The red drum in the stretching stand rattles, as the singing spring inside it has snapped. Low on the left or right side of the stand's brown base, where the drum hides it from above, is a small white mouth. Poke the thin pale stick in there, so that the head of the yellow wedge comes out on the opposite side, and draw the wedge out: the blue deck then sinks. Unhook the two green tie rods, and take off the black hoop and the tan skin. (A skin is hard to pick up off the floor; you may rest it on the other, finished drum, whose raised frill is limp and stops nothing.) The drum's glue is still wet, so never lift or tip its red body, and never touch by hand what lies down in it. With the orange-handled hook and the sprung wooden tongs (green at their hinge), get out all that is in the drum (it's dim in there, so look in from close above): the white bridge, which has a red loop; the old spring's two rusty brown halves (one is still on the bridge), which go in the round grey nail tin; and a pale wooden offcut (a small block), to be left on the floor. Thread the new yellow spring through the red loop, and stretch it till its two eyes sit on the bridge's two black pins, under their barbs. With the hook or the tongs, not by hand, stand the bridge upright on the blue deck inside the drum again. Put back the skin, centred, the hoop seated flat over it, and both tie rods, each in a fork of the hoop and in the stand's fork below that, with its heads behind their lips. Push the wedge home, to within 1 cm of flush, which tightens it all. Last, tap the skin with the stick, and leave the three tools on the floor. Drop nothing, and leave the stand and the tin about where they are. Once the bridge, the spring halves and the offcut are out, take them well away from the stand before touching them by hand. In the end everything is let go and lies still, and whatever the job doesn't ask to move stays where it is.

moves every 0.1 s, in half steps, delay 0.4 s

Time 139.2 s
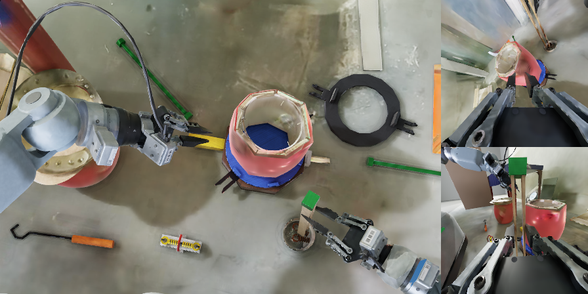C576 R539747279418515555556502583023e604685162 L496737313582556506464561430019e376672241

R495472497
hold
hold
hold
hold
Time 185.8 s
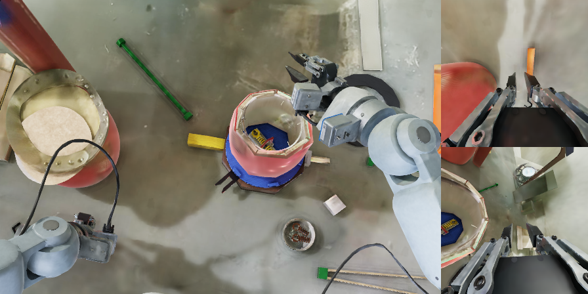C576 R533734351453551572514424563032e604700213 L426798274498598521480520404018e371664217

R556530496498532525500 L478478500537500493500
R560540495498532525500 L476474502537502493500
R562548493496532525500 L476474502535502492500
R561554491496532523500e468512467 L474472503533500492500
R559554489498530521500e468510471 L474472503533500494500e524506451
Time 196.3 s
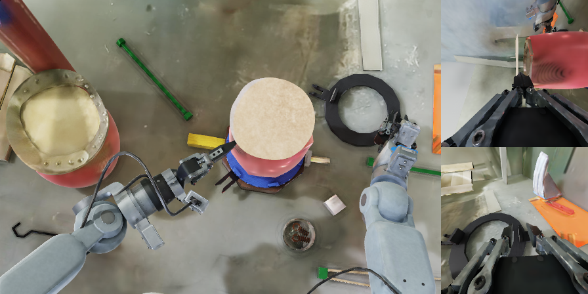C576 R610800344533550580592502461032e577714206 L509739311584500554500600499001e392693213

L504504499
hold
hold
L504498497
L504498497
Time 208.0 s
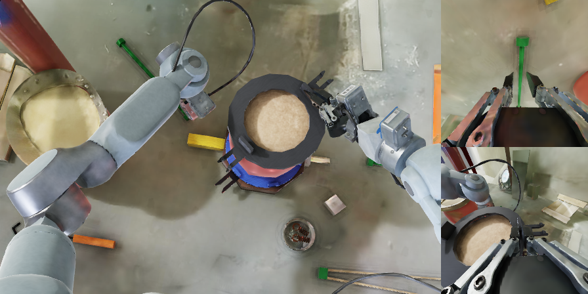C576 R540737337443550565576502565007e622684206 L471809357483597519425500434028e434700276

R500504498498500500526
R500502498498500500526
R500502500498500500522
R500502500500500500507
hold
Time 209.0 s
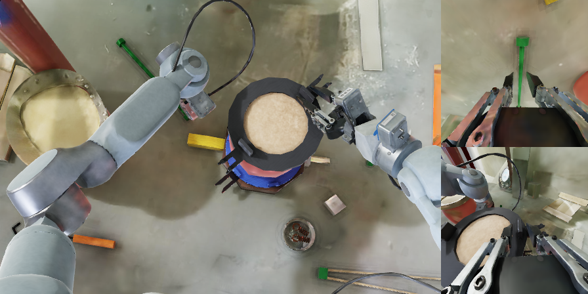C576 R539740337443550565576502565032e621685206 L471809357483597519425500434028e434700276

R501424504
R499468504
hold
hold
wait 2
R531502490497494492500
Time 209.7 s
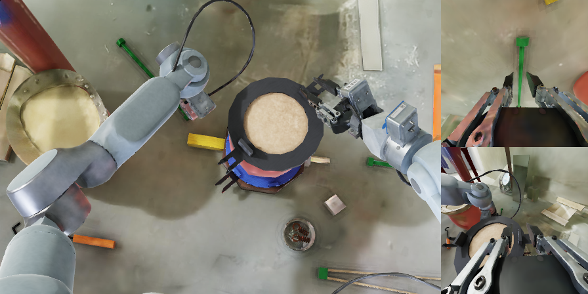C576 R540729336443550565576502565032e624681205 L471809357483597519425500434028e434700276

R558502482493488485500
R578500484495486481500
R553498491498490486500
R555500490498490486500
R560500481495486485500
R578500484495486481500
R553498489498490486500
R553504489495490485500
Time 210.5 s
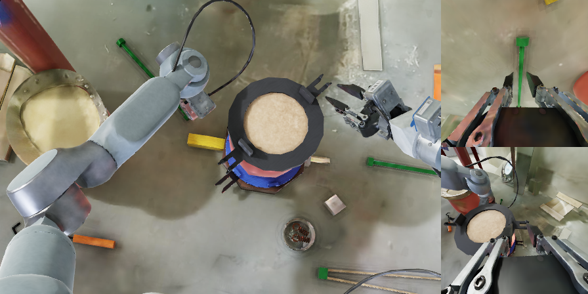C576 R552730332443559557569497572032e630672205 L471809357483597519425500434028e434700276

R560510481493484481500
R573508485492486479500
R571516485492486479500
R566526484490486475500
R552524487490490479500
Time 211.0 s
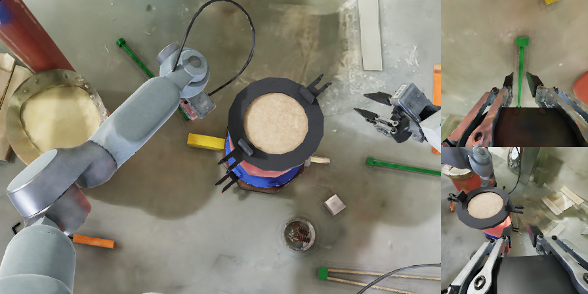C576 R566731327446570547559492580032e634664206 L471809357483597519425500434028e434700276

R545532490490490479500
R548548485488488476500
R535538490489492482500
R527542493489494482500
R527556491486492476500
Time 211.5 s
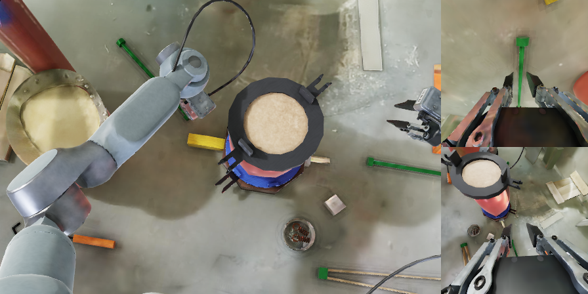C576 R582737322456583535547488588032e636659209 L471809357483597519425500434028e434700276

R519554491486492480500
R517554493486494480500
R525562492486494476500
R517556491486494480500
R519556493486494478500
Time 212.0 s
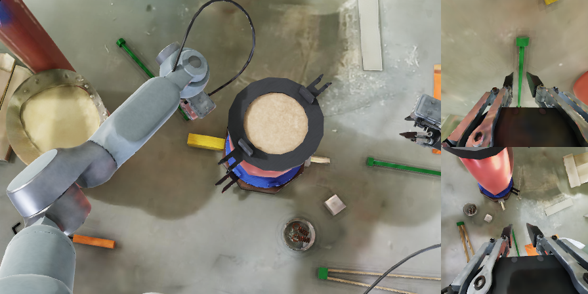C576 R591750319471593521537490592032e634661217 L471809357483597519425500434028e434700276

R525562493486492476500
R517556491486494480500
R523556490486496478500
R525562492485494474500
R519558491486492480500
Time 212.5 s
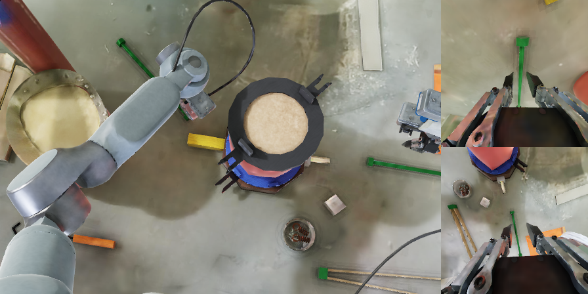C576 R597765317490599509530495595032e631666227 L471809357483597519425500434028e434700276

R521558490486494480500
R529562491485494474500
R519556491486494478500
R523556490486494478500
R531558492485494474500
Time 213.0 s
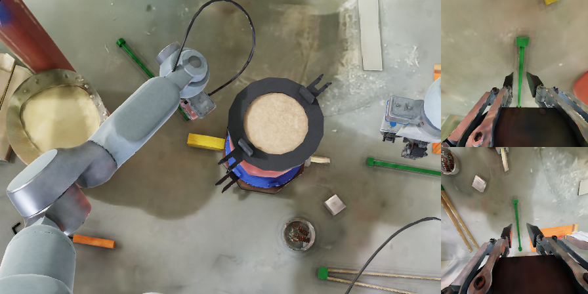C576 R602779314509600496524501597032e624671238 L471809357483597519425500434028e434700276

R523556490486494478500
R517548493492498487500
R515540495497500492500
R509536496
R504530497497500496500
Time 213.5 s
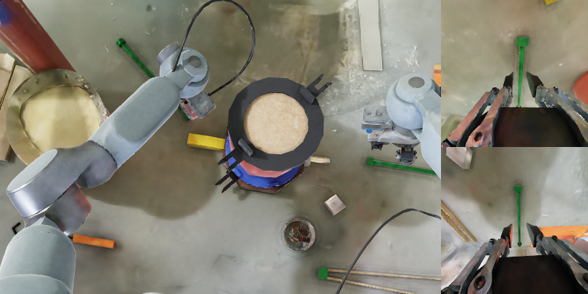C576 R607794312530594486519509598032e614677249 L471809357483597519425500434028e434700276

R504524497
R502520500
R504516497498498498500
R502516498
R500516500
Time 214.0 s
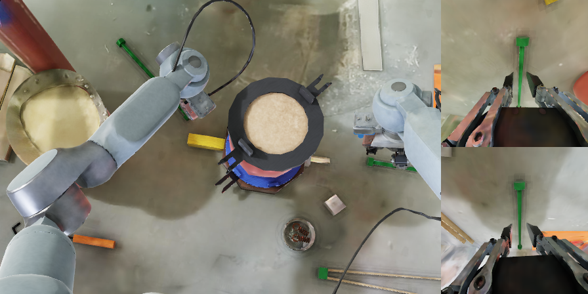C576 R610803311535592483519511598032e606681254 L471809357483597519425500434028e434700276

R504516497
R502510498
R498504498
hold
R496502503
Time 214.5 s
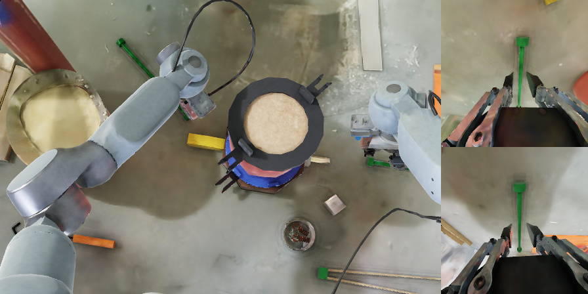C576 R610807311536592482518512598032e603683255 L471809357483597519425500434028e434700276

hold
hold
hold
hold
R498510500 L496510503
R498522498 L491520504
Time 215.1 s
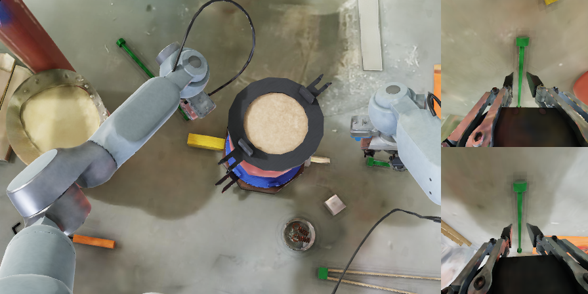C576 R611808311536592482519512598032e602684255 L471809357483597519425500434028e434700276

R499528494500502498500 L489526504
R501530494 L489526506
R501520496 L493518505
R503512495 L494510503
R502504500500502500468 L498502502500500500472
R500502500500500500468 L502500502500502500472
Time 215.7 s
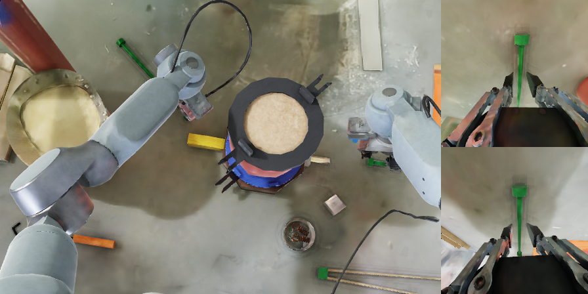C576 R610812311536592482519511598032e599685256 L469813358484597519425500434028e435700276

R500500500500500500478 L502500502502502500482
R500500500500500500491 L502500502502500500491
R500500500500500500491 L500500500500500500491
R500500500500500500491 L502500498500500500491
R494458503501500504491 L503458491497498496491
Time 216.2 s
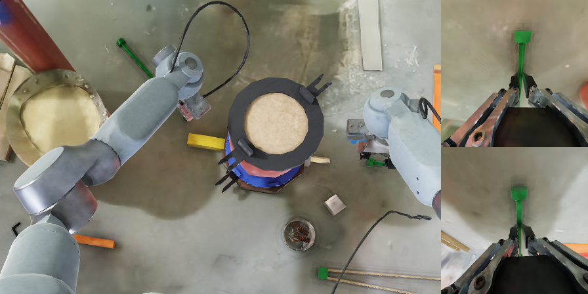C576 R610814310536591482520511597010e597687256 L468815359483597519425500434010e436700277

R491416504501502508491 L505418483497496492491
R476404523508504521491 L517414471496492478491
R449418531512506534491 L534432449494486467491
R445424532511506539491 L525444435492484465491e420496451
R451426531511506537491 L523442437492484465491e423492453
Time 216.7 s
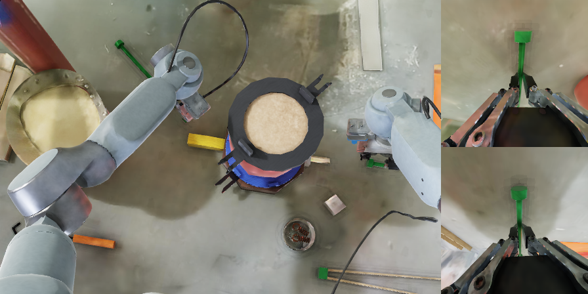C576 R610809309535592481520512597010e601685255 L467810357484597517426499432010e432700275

R453424531513508536491 L522442439492484465491
R452426529513508536491 L523442437490484465491
R454428528512508534491 L521444435490484465491
R452428527510508535491 L521444435490484465491
R454432526511506537491 L519444436490482465491e438480438
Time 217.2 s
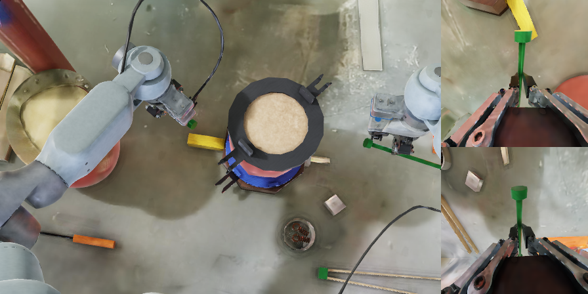C576 R598790316505599488523511597010e616676247 L473794343510599509438513423010e413698265

R458438528513506536491 L517444436492482465491e440476438
R459448530512506534491 L515444436492484467491
R459452532512506534491e510494488 L518446432490484467491
R461462533514506534491e505498493 L517448438490484467491
R471470532513504530491 L514452441490484469491
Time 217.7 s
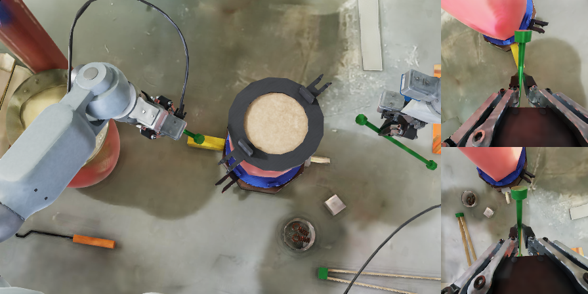C576 R585772323472596498526509596010e622672240 L478780327540592503457522412010e399696249

R481484520508504521491 L507468460495490481491
R474486525508502523491 L511470459492490479491
R463484533513502530491 L521462456488484470491
R460486540516502534491 L519468450486482468491
R464494539516504534491 L522474453486484468491
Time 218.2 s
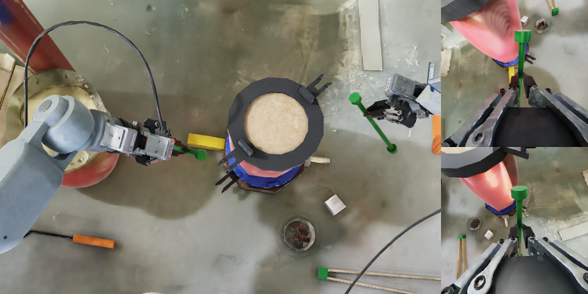C576 R575761331445583510528507596010e623673237 L483767312563577503476523406010e389691232

R463496541516504534491 L526480461486484466491
R466500539514502532491 L525488469484484468491
R482502526508502521491e474510527 L513498481489488482491
R490502522507504517491e480504526 L510500488491492485491
R488498522509502515491 L515496491493492483491
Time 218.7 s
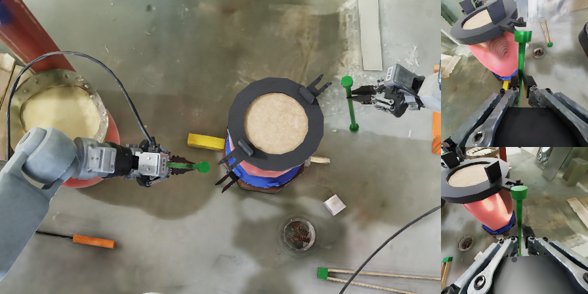C576 R564757340425563521527501596010e618679240 L488758302581558506495517402010e388690219

R479500520507500515491 L514500487491492483491
R485498519506500513491 L510500490492492487491
R498498513503502508491 L505500495495496493491
R503500506 L507500495496496491491
L511498494494494489491
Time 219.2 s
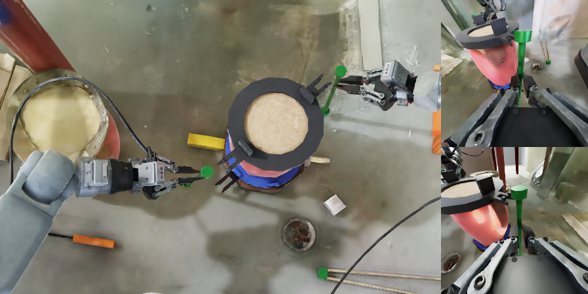C576 R558756346415545526528498596010e610683246 L493757297590543509506508400010e392692212

L512500490492492487491
L512500488494494487491
L512500488494494487491
L507500493495496493491
Re505490505 L503502495
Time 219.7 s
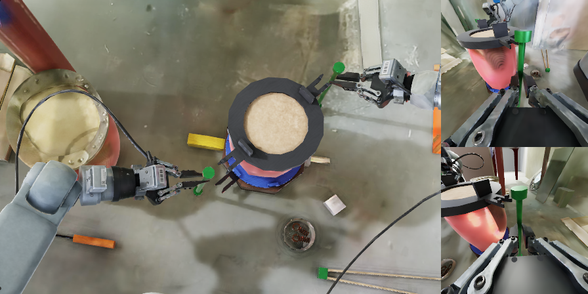C576 R557756348413541528529497596010e606684249 L495756296593535511512502401010e395694209

Re505490505
R504504497
R504504497
hold
hold
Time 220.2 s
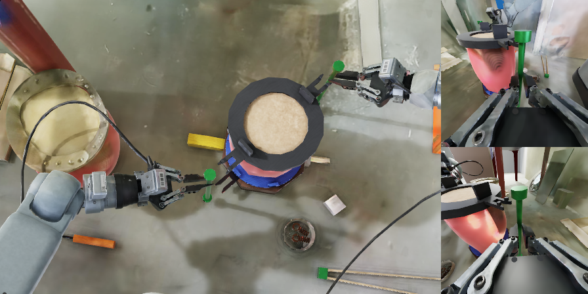C576 R556755349412540528529497596010e607684250 L497756294595529513515497401010e397695207

hold
R490502492503500495491 L514500508496500503491
R477504484507500493491 L525500516493500507491
R469504475507498493491 L530494521495500509491
R465500476505496493491 L528494521497500507491
R471498477505498493491 L526494520497500507491
R472496479507498493491 L524496520495502507491
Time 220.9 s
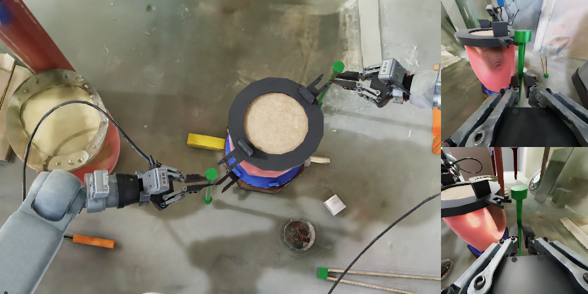C576 R556756348414542529530495595010e609683248 L498757295594531513515495401010e397696208

R476502478503498495491 L522496519497502505491
R477504484 L519500517499500504491
R486512488 L512508508500500500491
R492516491498500502491 L507510505503500495491
R497510496 L500510502
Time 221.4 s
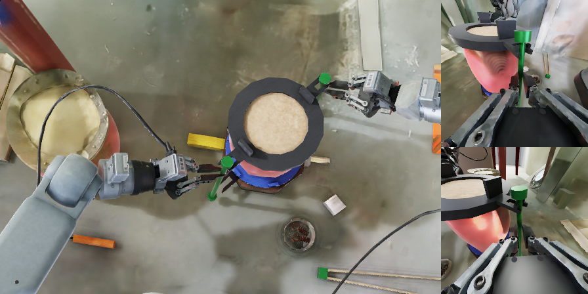C576 R550756344417546531529488595010e614683239 L504757300592538511516491402010e399698212

R497508496495500505491 L503508504504500497491
R495504497495498507491 L505504505505500495491
R493504497493500507491 L505504505507500493491
R495502497493500507491 L505504505507500493491
R493502495493500507491 L505502505507500493491
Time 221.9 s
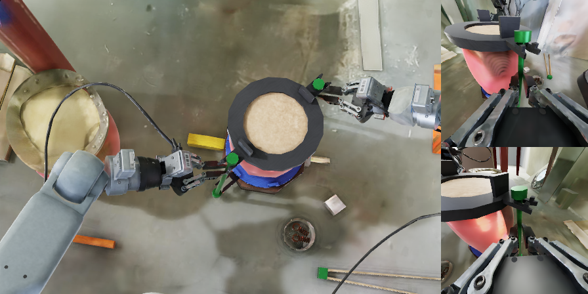C576 R548758342416545530529489595010e614684238 L506758301592537511515491402010e401700214

R493502497493500507491 L505500505507500493491
R493502495493500507491 L505502505507500493491
R493502495493500507491 L505502505507500493491
R495502497495500505491 L505502505503500495491
R496502499 L503500504
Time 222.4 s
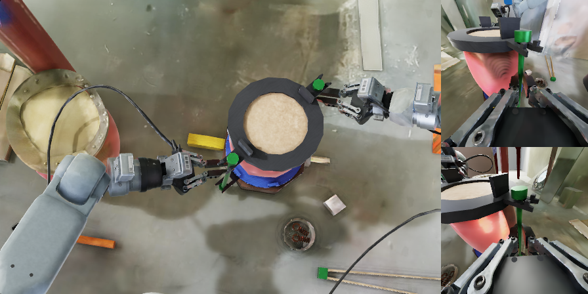C576 R547759340413541528529497596010e612686240 L508759302594531513515496401010e404702214

hold
R496500499
R496500499
hold
hold
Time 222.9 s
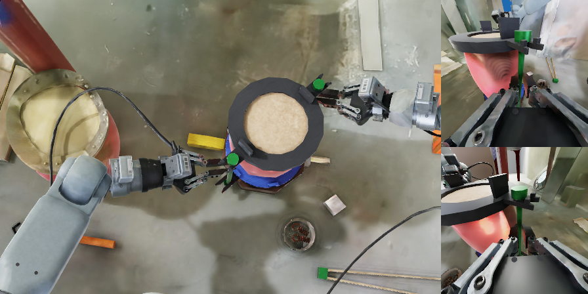C576 R546759340412538527530501596010e610687241 L508759303595526514515499401010e405703215

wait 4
R498500498500498500521 L500498500500500500521
R498500498500498500521 L500500500500500500521
R500500500502500500518 L500502500500500500518
R508502501502502500506 L497506496500500500505
R510502500 L495506497
R511504502 L495508495
R511502502 L495508495
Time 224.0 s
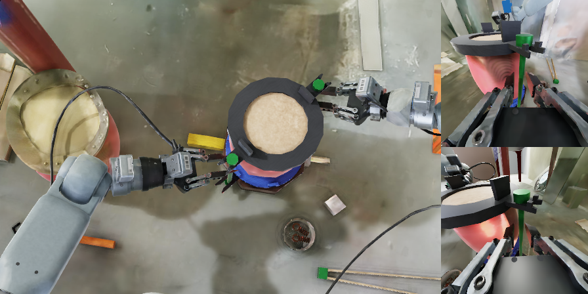C576 R544759340411538525528501596027e609687242 L509758304596526514515499401027e405703215

R536502498 L468508490
R562500493 L438508483
R575514489496504491500 L426522493498502511471
R569522486495502485500 L436532503497504519471
R546536474495498474500 L449544523499510529480
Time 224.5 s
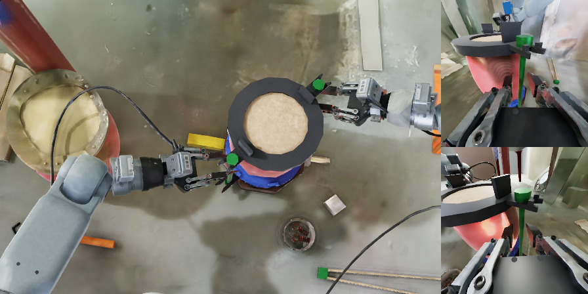C576 R545759339411537525527501596030e610687241 L509758304596525514515500401029e405703215

R537550467494498467500 L458554536500512536500
R518530476496498478500 L477532529502508524500
R514530475494496479500 L476534525500508524500
R523544471493496471500 L468552528498512533500
R520530478496498478500 L474530527500508522500
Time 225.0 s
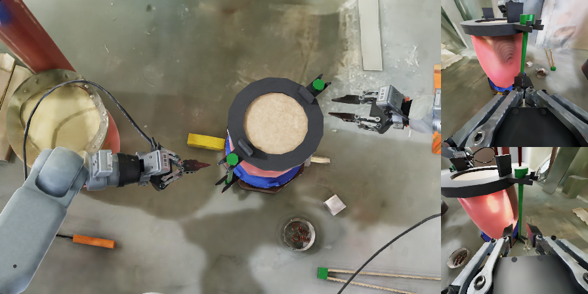C576 R559765334417550523527500596030e614683239 L495764305592539510511501401000e399699218

R517528479496498478500 L476532527500508524500
R527544471494498468500 L466554528498510535500
R520530478496498480500 L477530529500508522500
R516528477496498480500 L474532527500508522500
R527544471492498469500 L463552529498510535500
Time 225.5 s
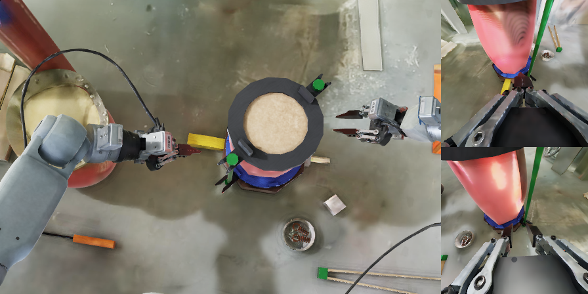C576 R562774328428567518524500597030e619680235 L490773313581558504503503400000e398699230

R518530476496498478500 L474534525500508524500
R515528481496496480500 L478532526500508522500
R531544470494496468500 L464552529498510533500
R518532476496498478500 L478532526500506522500
R509530480497498482500 L478536524500506522500
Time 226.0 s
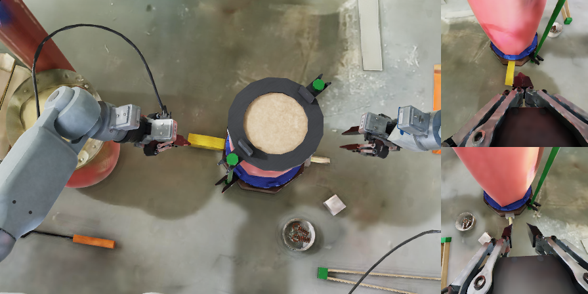C576 R567784321445583512522500598030e622677234 L484782321565576499494503400000e399699242

R523542480495498474500 L469552522497508529500
R511536480495498481500 L481536520498508521500
R497528494499500492500 L487536508498504511500
R499530504 L491542497
R498532500 L497542494
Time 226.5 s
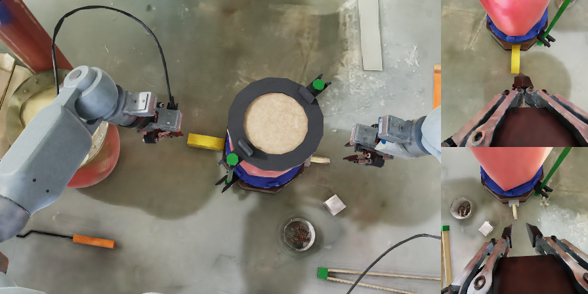C576 R572793315462592507519500598030e621677234 L479791328547588495487502401000e404699252

R502528500 L493534495
R502522500 L493528497e503498508
R504520501499500496500 L493524495
R504518499 L491520495499500504500
R504516501 L491520495
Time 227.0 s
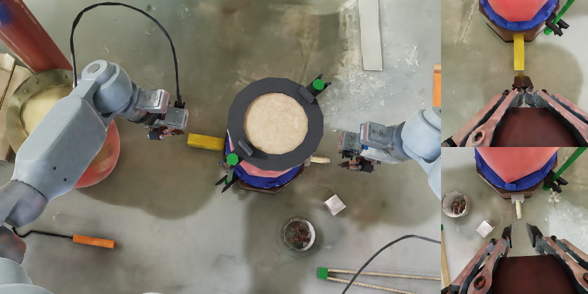C576 R569800313467594505518501598030e618680237 L479799330541591494484500401000e409700258

R507514503 L495520497
R504514501 L493520495
R506510499 L491514495
R508506499 L491510495
R510504500 L491506495
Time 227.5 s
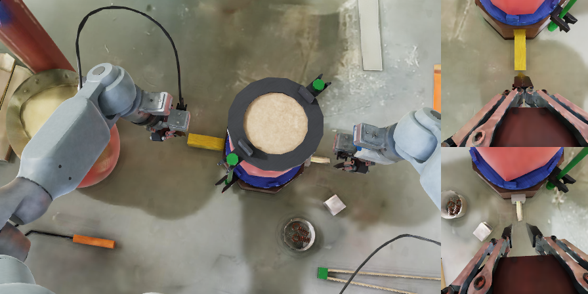C576 R568804313468595504517501598030e616682238 L479803330540591494484500401000e411700259

R510504500 L491506495
R510504500 L491506495
R508502501 L491506495
R508502501 L491506495
R508502501 L491506495
R508502501 L493504495
R508502501 L495502497
R506502501 L497502496
R506502501 L497502496
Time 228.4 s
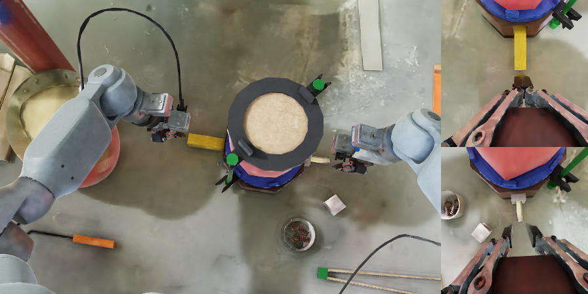C576 R567805313469595505518501598030e615683239 L479805330540591494485500401000e412700260

R504500499 L497502496
L497502496
L497502496
R504502499
R504502499
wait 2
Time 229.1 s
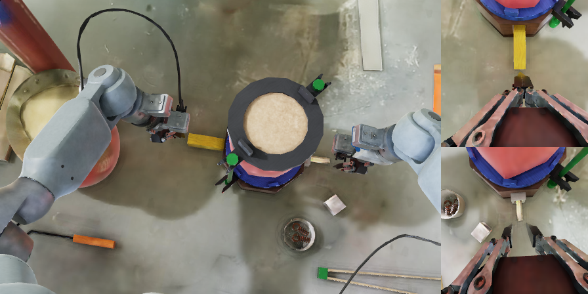C576 R568805313469595505518501598030e615683239 L478806330540592493484500401000e412701260

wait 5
L504514501
L511530502
L520522500500500498500
L526508499499500494500
L529498501501500492500
L536496500500500490500
L546496496498500488500
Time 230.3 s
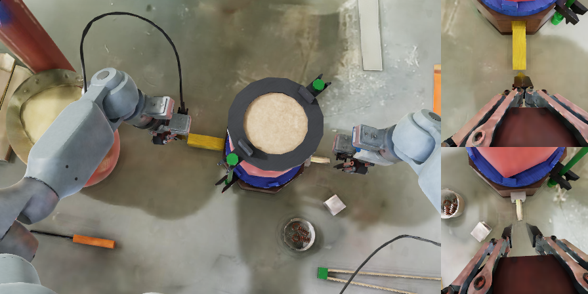C576 R568806313469595505518501598030e615683238 L479809329540592493484499401000e414701260

L542498495498500490500
L542496497498500490500
L546494498500500488500
L544494498500500488500
L544494496500500490500
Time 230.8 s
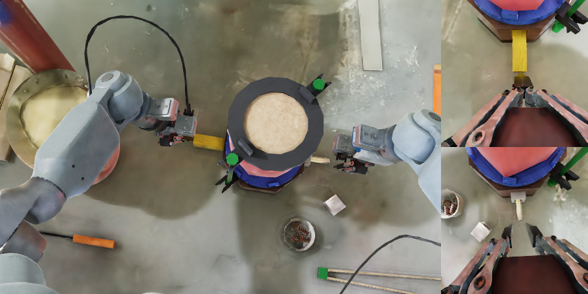C576 R568806313469595505518501598030e615683238 L484810328544589492484499401000e416703260

L544496494498500490500
L544496494498502488500
L544496496498500490500
L542494499498500490500
L544494496500500488500
